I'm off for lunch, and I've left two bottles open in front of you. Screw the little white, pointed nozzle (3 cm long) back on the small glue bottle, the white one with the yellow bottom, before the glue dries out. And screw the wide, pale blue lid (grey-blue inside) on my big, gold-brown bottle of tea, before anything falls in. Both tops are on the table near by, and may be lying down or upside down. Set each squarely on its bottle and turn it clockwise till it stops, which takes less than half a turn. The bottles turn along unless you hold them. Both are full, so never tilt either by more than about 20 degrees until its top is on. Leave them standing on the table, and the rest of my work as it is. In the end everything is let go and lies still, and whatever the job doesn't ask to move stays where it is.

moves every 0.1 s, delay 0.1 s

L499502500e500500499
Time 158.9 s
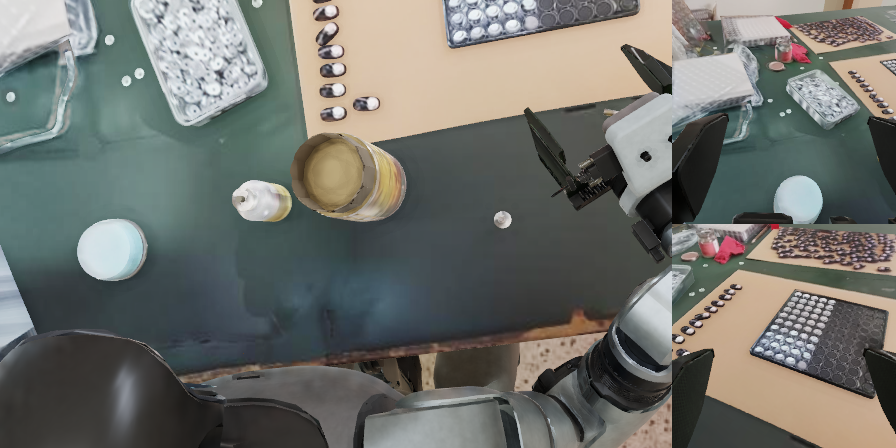C575 R507653278450532580586507551082e511660212 L375633240517524595598499483082e384653184

L498507502497499502500e502500497
L496514504494499504500e503499493
L495521505490499506500e505498489
L495528506488499508500e507498486
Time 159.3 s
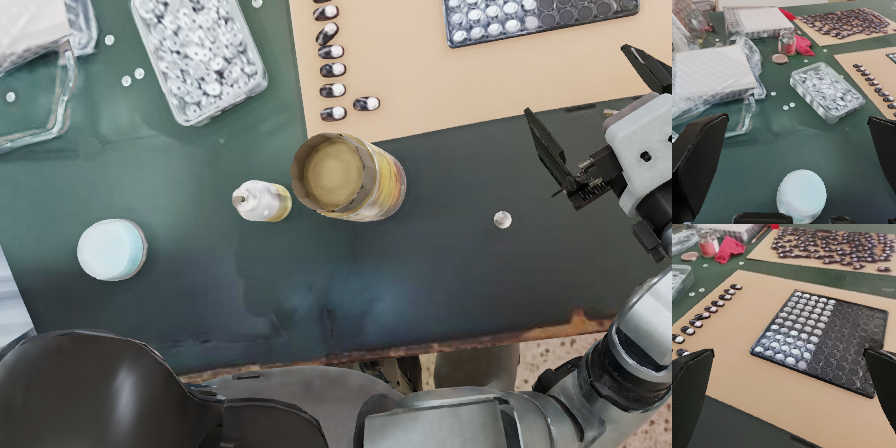C575 R507653278450532580586507551082e511660212 L374637241515529594599499484082e385653182

L496533507488500509500e510497484
L498537507488501510500e512496481
L501538506490502509500e514495480
L505538505492502509500e515493479
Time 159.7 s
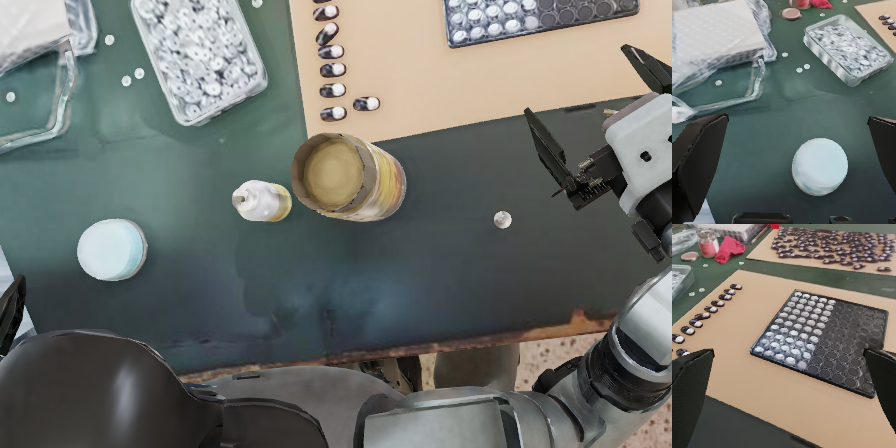C575 R507653278450532580586507551082e511660212 L372650242510545588599506485082e389651176

L509537504494502507500e517491478
L514534503497502505500e518488478
L517531502500500502500e519487478
L519526500503498500500e521485479
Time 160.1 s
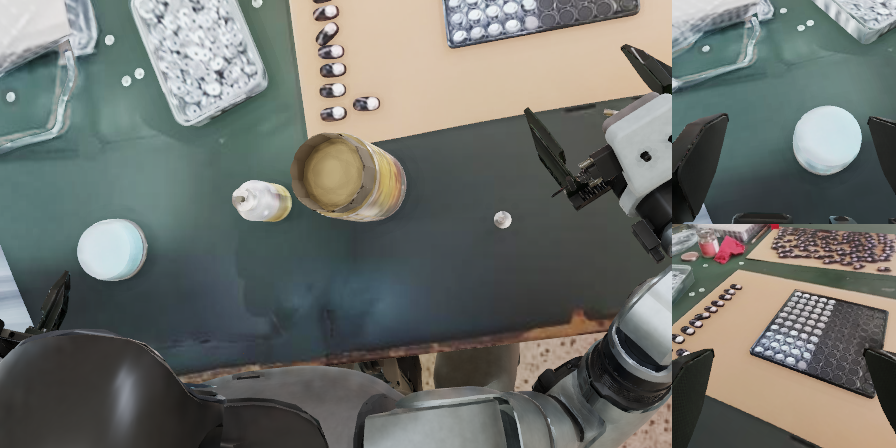C575 R507653278450532580586507551082e511660212 L374664242507554584598511485082e395648168

L520520498506495499500e521483480
L520514497508493497500e521482482
L518507496509491496500e520482485
L515502495509489495500e518483487
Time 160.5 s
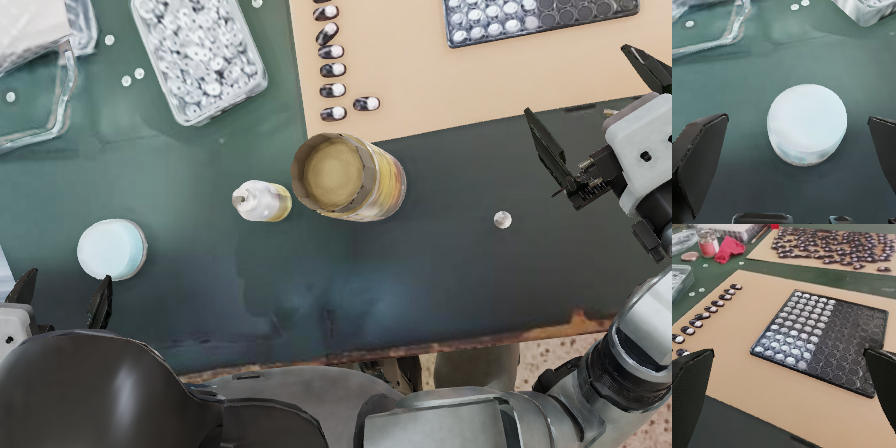C575 R507653278450532580586507551082e511660212 L380673240501551586599509493082e402642161

L511500493508487495500e518484489
L508497494508487495500e515485491
L505495495507488496500e513487494
L503494496506490497500e510490495
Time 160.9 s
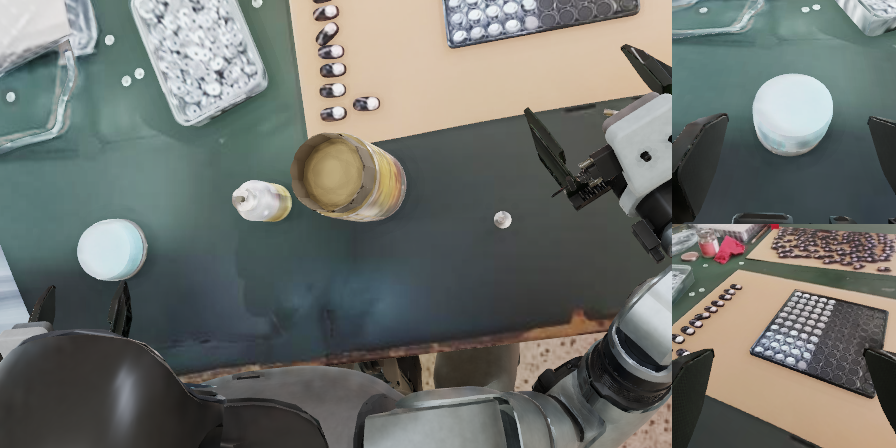C575 R507653278450532580586507551082e511660212 L383675237490546588600504509082e408636158

L502495497504494498500e507493497
L502495499503497499500e504496498
L501496500
L500497500
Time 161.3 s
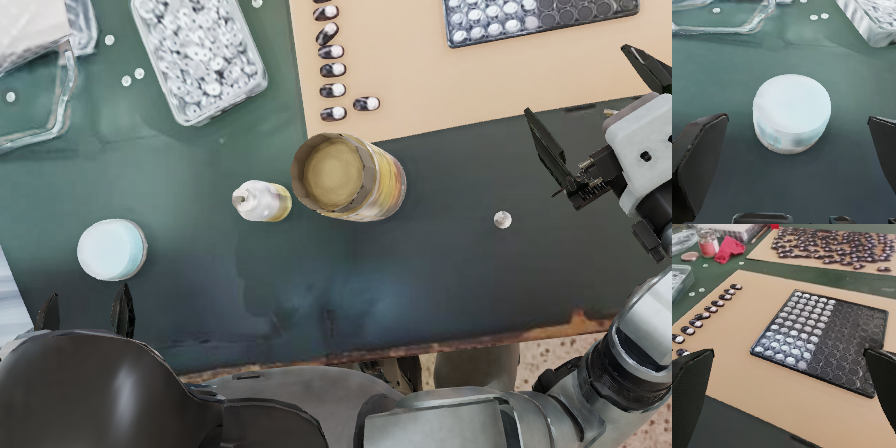C575 R507653278450532580586507551082e511660212 L383674236485543589599501516082e410634157

L500497500
L500497500
L500497500
L500497500
L500497500
L500497500
L501497500
L500497500
hold
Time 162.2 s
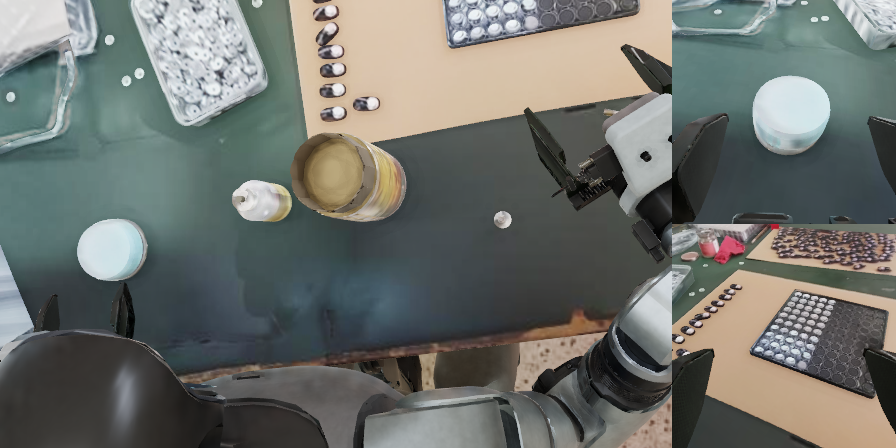C575 R507653278450532580586507551082e511660212 L383673236485542589599501516082e410634157

hold
hold
R498501500500499499500 L500504503500496500500
R496502500500498497500 L501509507500491500500
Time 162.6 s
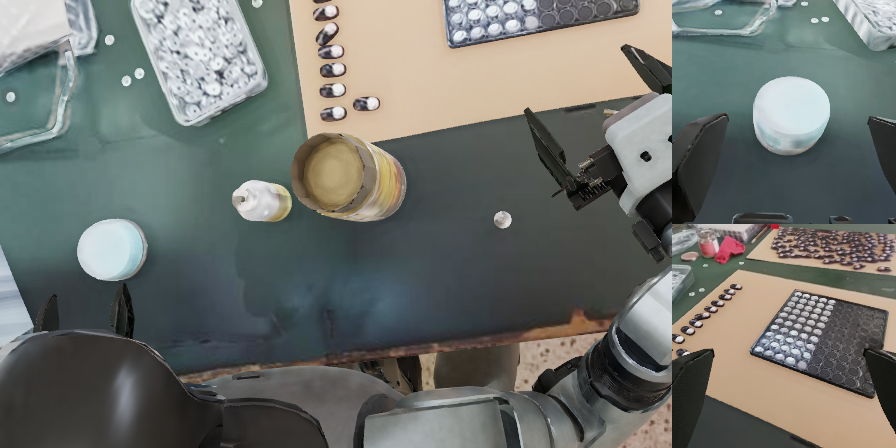C575 R507653278450532580586507551082e511660212 L383673236484542589598501517082e410635157

R494503500500497496500 L502515509499488500500
R494502500500498496500 L503514507498491500500
R494501500501497496500e506495492 L503514506498490500500
R493501500501497495500e507494491 L503515507499488500500
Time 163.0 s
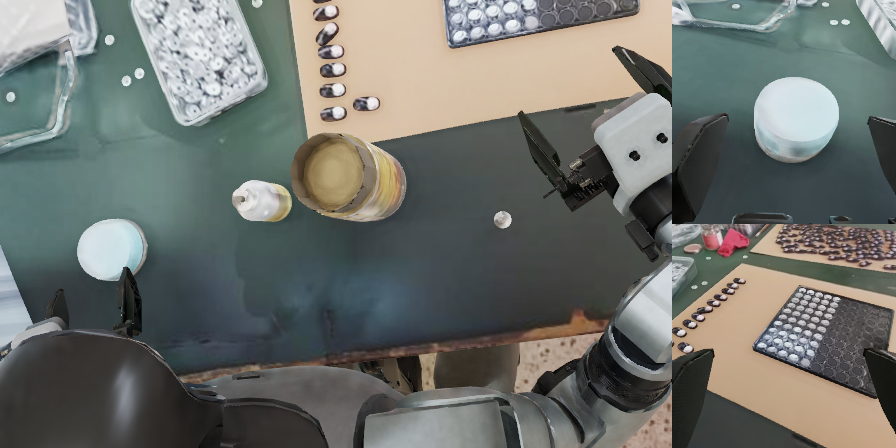C575 R506654277449535579585505553082e511660211 L383677239472541587595499530082e412640158

R490501501501495496500 L504516508499486500500e506519509
R490500502502496496500 L503516509499486501500e504519510
R490501501502496495500 L502517509498486501500
R492501500502496495500 L502515508498488500500
